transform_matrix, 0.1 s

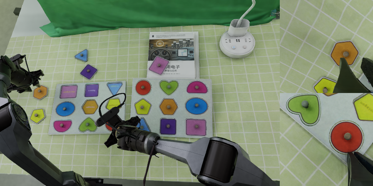R 222 180 19, 34 32 -88, 68 -73 0, 4. L 377 544 63, 16 11 -98, 53 -85 -1, 31. Camera 1 -5 837, 41 13 -90, 6 -99 -12
right matrix: 0.650 0.680 0.340 0.222 0.599 -0.733 0.321 0.180 0.468 -0.004 -0.884 0.019; gripper: 0.004
left matrix: 0.834 0.527 0.162 0.377 0.515 -0.850 0.112 0.544 0.197 -0.010 -0.980 0.063; gripper: 0.031

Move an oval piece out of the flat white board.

right matrix: 0.655 0.677 0.334 0.220 0.606 -0.736 0.302 0.178 0.451 0.004 -0.893 0.015
left matrix: 0.873 0.386 0.300 0.349 0.355 -0.922 0.154 0.487 0.336 -0.028 -0.942 0.094; gripper: 0.032
